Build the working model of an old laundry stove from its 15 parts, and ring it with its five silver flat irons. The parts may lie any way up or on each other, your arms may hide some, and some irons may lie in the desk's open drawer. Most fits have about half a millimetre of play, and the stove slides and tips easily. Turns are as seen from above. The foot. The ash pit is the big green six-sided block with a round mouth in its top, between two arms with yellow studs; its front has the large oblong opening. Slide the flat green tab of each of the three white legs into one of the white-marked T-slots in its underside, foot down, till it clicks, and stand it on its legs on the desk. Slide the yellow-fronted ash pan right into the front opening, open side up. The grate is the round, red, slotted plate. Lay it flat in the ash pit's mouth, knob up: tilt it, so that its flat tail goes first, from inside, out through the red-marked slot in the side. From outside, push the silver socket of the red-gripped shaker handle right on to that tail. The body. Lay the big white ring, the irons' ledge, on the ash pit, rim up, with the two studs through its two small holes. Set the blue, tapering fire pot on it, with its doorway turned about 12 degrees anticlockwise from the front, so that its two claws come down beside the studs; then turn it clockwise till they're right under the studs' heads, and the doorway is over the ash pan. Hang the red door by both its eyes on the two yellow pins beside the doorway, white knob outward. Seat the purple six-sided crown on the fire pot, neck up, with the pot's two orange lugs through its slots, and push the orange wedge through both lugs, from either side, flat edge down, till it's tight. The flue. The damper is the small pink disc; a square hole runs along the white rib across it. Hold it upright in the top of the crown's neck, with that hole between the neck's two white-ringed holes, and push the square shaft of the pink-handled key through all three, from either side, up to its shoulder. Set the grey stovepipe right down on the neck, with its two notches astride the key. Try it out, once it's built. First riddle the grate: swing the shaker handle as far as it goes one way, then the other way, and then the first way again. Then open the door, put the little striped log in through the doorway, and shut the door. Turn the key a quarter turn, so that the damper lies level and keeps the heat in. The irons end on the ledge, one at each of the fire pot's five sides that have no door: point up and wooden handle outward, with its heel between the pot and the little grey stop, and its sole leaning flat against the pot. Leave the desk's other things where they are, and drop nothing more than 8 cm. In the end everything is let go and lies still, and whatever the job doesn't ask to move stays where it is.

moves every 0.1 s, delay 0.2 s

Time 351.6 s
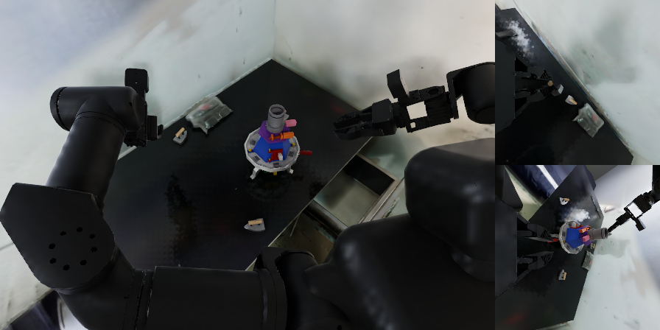C556 R563650381421558518522500597026e688598338 L428655380480584550598519508011e449589273

L527496510499518506490
L526496510500517506490
L526497509499517506490
L515497506499510504490
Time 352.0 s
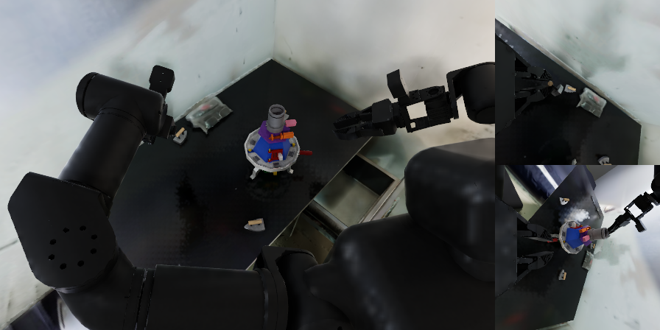C556 R563650381421558518522500597026e688598338 L439654383486584553594527482011e450588273

L513496505500509503490
L514497506500511504490e500500501
L516497506499511503490
L510496505500506502490
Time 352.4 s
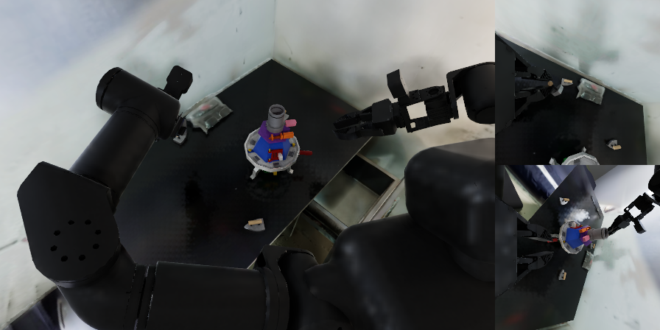C556 R563650381421558518522500597026e688598338 L446655385490584553588532465011e450586274

L507496504500505502490
L508497504500506502490
L508497504500506502490
L506497503500505502490
